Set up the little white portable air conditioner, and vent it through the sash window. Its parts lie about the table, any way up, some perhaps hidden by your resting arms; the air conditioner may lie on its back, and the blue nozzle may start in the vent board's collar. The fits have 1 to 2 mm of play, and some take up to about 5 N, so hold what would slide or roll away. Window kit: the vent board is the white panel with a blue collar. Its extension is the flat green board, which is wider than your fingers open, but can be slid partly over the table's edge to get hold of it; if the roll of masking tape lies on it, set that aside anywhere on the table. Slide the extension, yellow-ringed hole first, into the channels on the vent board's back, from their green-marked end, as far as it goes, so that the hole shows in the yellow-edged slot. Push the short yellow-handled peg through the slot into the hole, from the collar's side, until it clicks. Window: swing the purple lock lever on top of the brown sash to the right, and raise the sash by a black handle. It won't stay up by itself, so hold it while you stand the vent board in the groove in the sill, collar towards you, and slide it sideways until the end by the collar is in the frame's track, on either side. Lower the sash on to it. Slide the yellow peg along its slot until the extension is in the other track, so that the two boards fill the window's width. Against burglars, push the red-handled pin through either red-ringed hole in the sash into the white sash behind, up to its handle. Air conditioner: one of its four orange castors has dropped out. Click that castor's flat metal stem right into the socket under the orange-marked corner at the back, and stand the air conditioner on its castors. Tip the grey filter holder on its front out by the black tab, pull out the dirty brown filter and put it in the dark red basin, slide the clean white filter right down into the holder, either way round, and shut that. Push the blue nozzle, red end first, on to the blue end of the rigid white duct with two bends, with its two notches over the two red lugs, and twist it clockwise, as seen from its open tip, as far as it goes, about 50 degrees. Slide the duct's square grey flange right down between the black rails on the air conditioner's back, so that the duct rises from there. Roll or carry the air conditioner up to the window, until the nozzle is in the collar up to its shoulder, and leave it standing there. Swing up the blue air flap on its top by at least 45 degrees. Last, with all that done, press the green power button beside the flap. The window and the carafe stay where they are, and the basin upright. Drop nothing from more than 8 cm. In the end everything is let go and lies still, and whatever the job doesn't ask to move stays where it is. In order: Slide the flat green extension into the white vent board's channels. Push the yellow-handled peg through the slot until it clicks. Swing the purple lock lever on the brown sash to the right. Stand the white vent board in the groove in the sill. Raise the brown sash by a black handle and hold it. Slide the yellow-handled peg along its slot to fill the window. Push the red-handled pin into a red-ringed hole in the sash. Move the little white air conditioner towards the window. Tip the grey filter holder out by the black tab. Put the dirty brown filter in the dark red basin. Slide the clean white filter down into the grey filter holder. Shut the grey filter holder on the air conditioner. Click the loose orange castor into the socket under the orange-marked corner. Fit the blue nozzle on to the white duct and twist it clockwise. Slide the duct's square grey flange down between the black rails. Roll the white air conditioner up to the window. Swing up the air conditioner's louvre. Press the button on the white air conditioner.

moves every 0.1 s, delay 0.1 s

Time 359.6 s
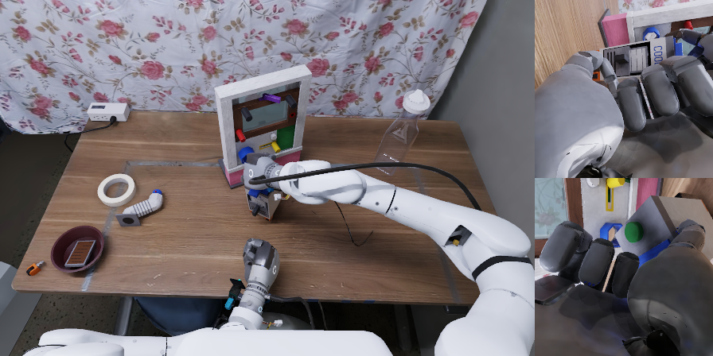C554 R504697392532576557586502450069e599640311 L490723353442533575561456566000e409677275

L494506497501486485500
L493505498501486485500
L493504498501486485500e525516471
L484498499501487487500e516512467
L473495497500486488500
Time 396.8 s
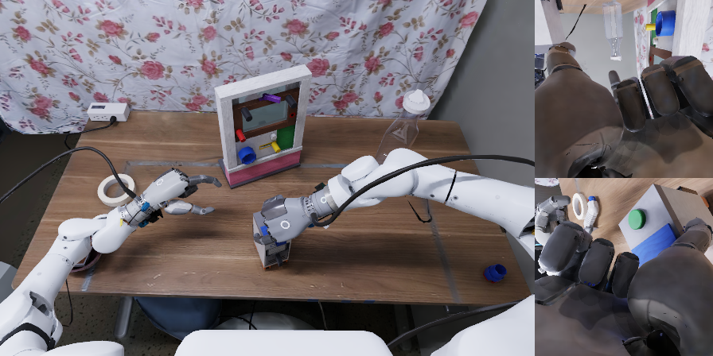C554 R508693353482582555595501531082e616614301 L467692375580558516526442577056e394660285

R506474486504500504500 L494488524499492515500
R504483490503500503500 L495488517500495510500
R501491498506500506500 L496487516501495510500
R500495503510501510500 L494488524499493514500
R501499498506501508500 L495485518500495510500
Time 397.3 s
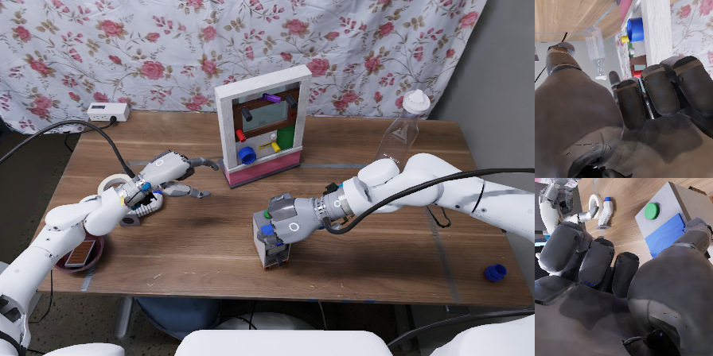C554 R510683351476574563595505531082e621612292 L464688386563574523529450582057e387652280

R501503497506501509500 L494484519501494510500
R500502504510501512500 L490488524499491514500
R502505503511503515500 L483484526498489515500
R501507501511502515500 L480484524498489513500
R501508500510502515500 L474489520497488512500
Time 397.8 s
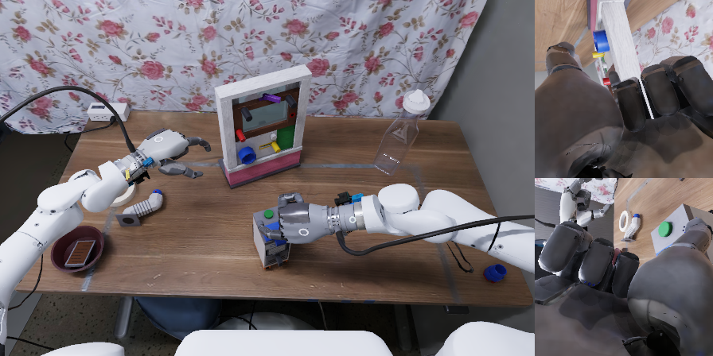C554 R511682354464553577593518531082e626618279 L457683398541587529526459587058e382643279

R502509502510502514500 L470493517495487511500
R502509500505502509500 L481495510497491506500
R502508499504502508500 L481495509497491506500e500502497
R500502503509503511500 L474499510495488508500e501504498
R500505501506502509500 L479497509497491505500
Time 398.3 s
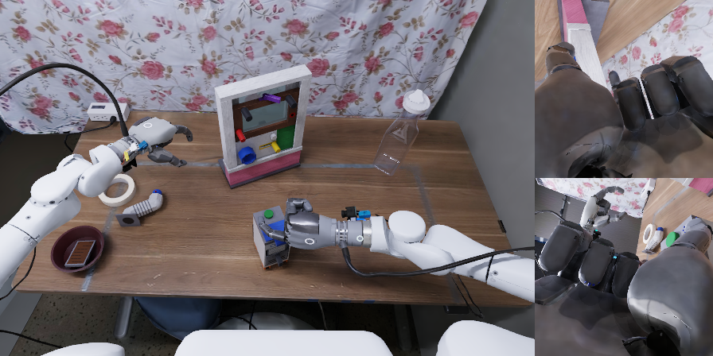C554 R511682357458531585589530533082e627624275 L444681405520594528513469594058e380639278

R500507499505503509500 L480497509497491505500
R500501501509504511500 L472500511494488507500
R500504499505503509500 L480497509496491505500
R500505498505503509500 L483504504496491504500e504510502
R499499500509505512500 L478516500493488505500e505514502
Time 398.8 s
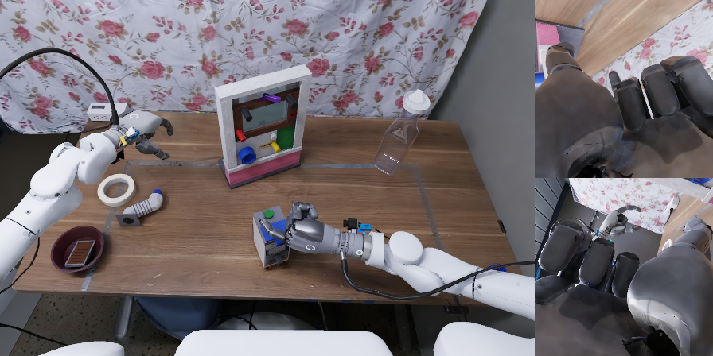C554 R512681358459512591585540533082e625632276 L432681410506597523499477597058e381639279

R498503498505504508500 L485513499495491502500
R499504497503504506500 L490515495496493500500
R500497499505505508500 L488525490494491500500
R499497499506505510500 L485532487493490500500
R498498498505505510500 L487533486493490499500
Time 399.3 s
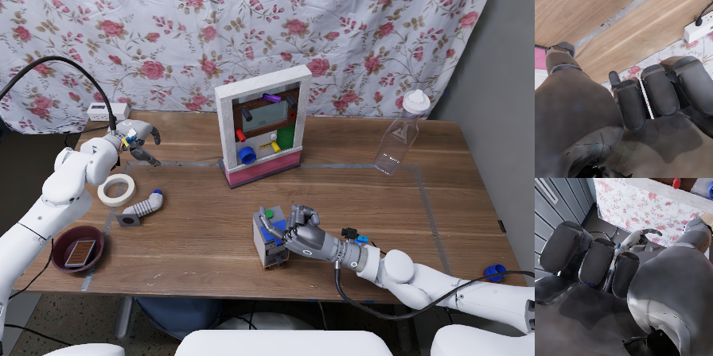C554 R512679359466495594582548532082e621641279 L423690408499599514482486597058e382643279

R499497498505506509500 L487535485493490499500
R499496497505506509500 L487536485492490499500e505515496
R499498498503504506500 L493524489494494499500e505512497
R499498498503504507500 L492523490495494499500
R500494498504506509500 L486525491495491500500
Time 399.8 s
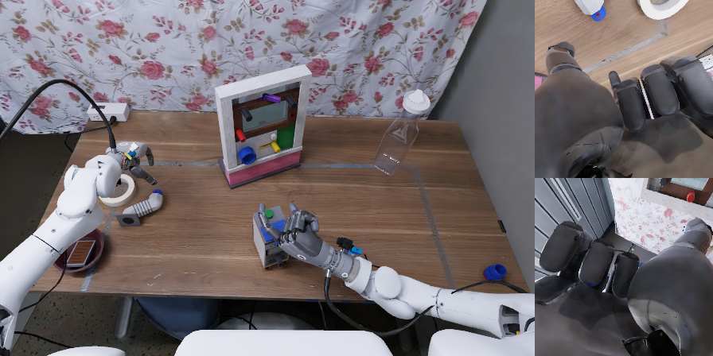C554 R512676358476482595578556530082e616651280 L417704402499600503468497595058e384648277

R499493497505507510500 L484533487493489499500
R499497498502505506500 L493525489495494499500
R500497499502505507500 L492524489495494500500
R500493497504506508500e486526485 L487528488494491500500
R499492496505508510500e481533480 L485534486492489499500
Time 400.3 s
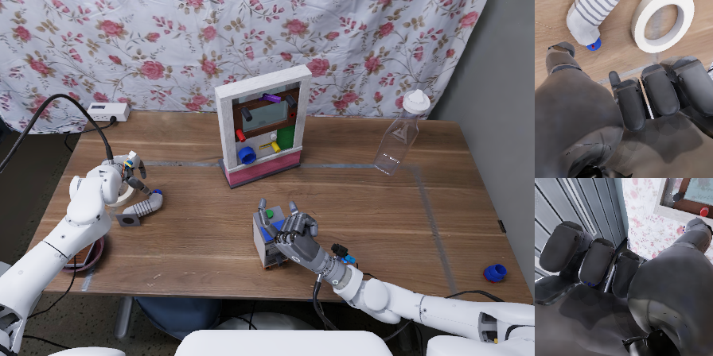C554 R512673357488472595573563528082e611660278 L411715398499600495454505589058e385651277

R501497498502506507500 L492522491495494499500
R502495499503507509500 L498508497
R502489497506510512500
R501488496507512515500e457544467
R504490498506512515500e443548450
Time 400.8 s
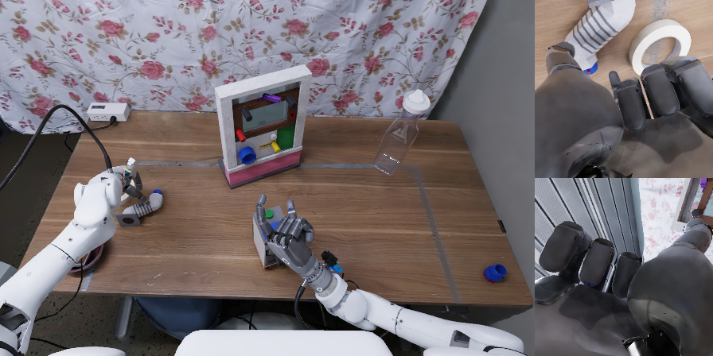C554 R511668355505461592566571526082e601673271 L408722395501599489448510585058e387653277

R515497500500513512500
R527503504495514510500
R532507505491511505500
R534509505488509502500e511496463
R528509503490506500500e511495466
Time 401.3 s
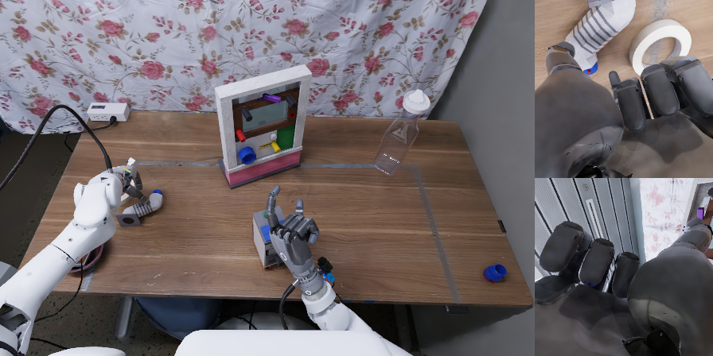C554 R520667357529467590559580511082e588684253 L408723395501599489448510585058e387653277

R528509501490505499500
R533511504487505499500
R531509503488505499500e521485476
R528508502488505499500e518486477
R532510503487506499500
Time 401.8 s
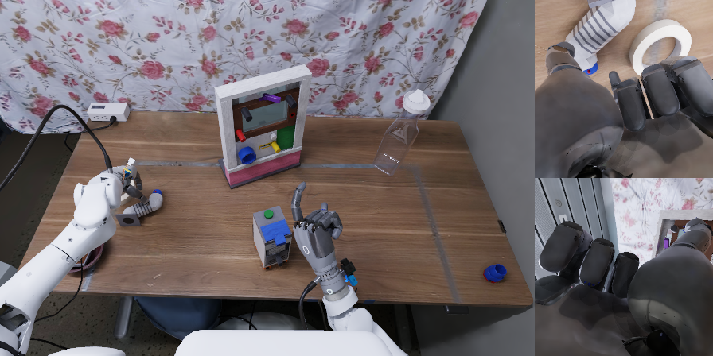C554 R535672360537485592560579489082e597679242 L408723395501599489448510585058e387653277

R530508503489505499500
R529508504489504499500
R531510505487505499500
R528507504489505498500
R527507503489504498500
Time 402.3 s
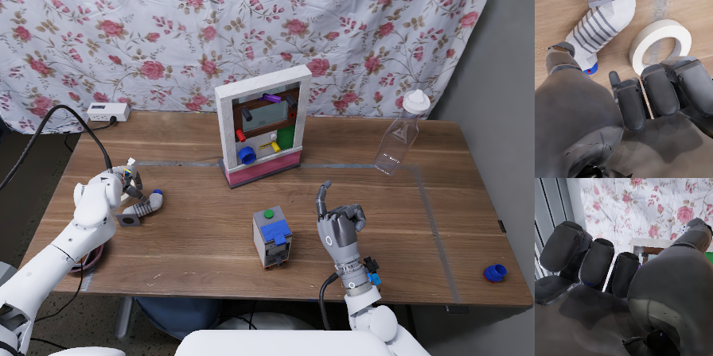C554 R551678363546504589559573466082e608669237 L408723395501599489448510585058e387653277

R531509505487505498500
R528507504489505498500e518476499
R527506504489504498500e516475500
R531510505487505499500
R528507505489505498500
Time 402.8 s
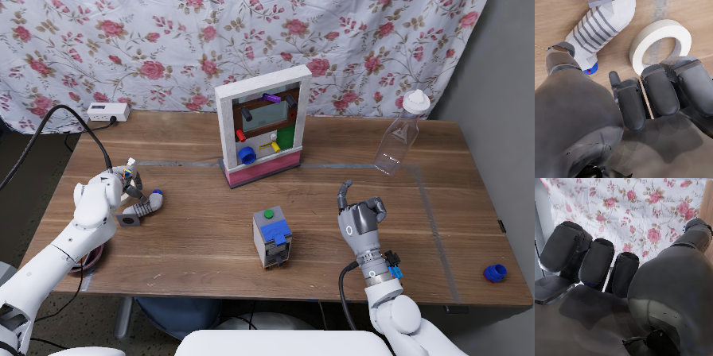C554 R566683366554522581556563446082e618656237 L408723395501599489448510585058e387653277

R526506505489504498500
R530508505488505498500
R527505505489504497500e508478500
R526507505489504498500e504485495
R532509505488506499500
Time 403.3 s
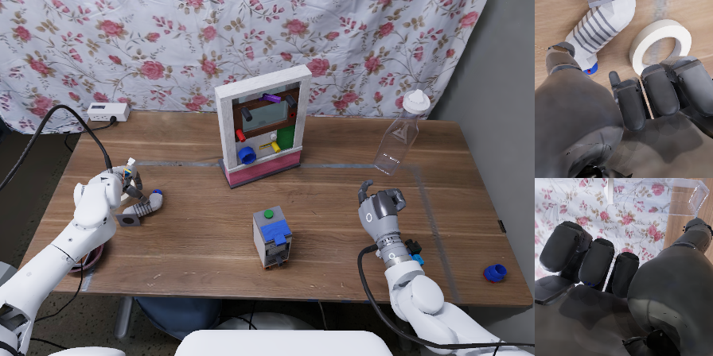C554 R581688369561537570552548429082e625643241 L408723395501599489448510585058e387653277

R530507506489505498500
R529505507489504497500e500497494
R532509507488505498500e498506491
R533506507490506499500
R533504504492506498500
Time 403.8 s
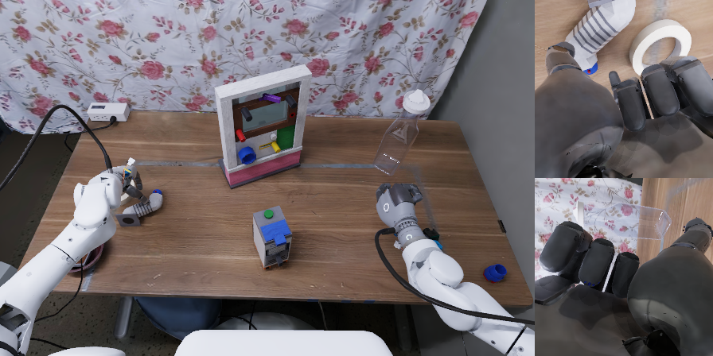C554 R596694372568550554546529416082e626639239 L408723395501599489448510585058e387653277

R534508500491506498500e498506495
R530511497492505498500e496511493
R528511492495504499500
R528513486497504499500
R529519479497504499500
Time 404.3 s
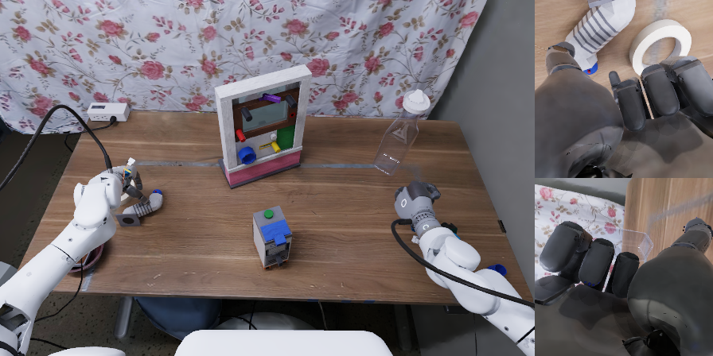C554 R610699370573553543540517410082e625640237 L408723395501599489448510585058e387653277

R528521476496503499500
R528521476496503498500
R529520476497504498500
R519515483498503499500e495505485
R519515482498503499500
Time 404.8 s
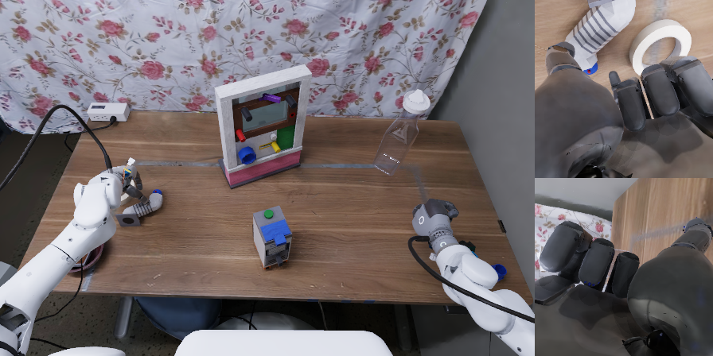C554 R623707361576553537537512408082e623641228 L408723395501599489448510585058e387653277

R522516480498502499500
R528520476497503499500
R520515482498503499500
R519514483498503499500
R521516481498503499500
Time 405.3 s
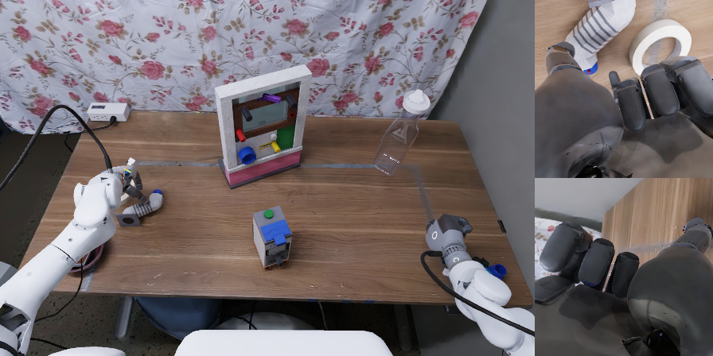C554 R632713353579552533534508406082e621642221 L408723395501599489448510585058e387653277

R528521475497503499500
R519514482498502499500
R520513482498503499500
R522515481498503499500
R526519477498503498500
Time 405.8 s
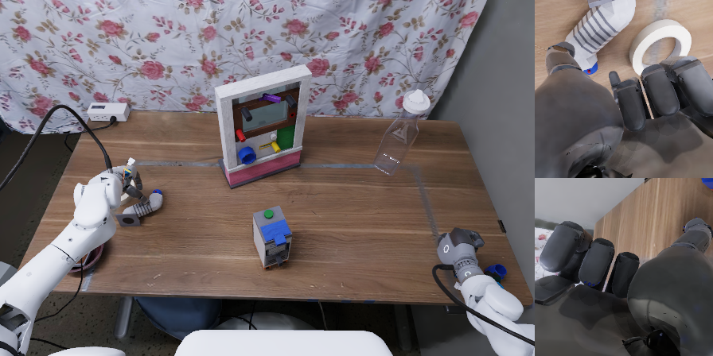C554 R642720345581552529531505405082e619642217 L408723395501599489448510585058e387653277

R519514483498502499500
R514513484498502500500
R513511486499502499500
R514510487499502499500
R510510488
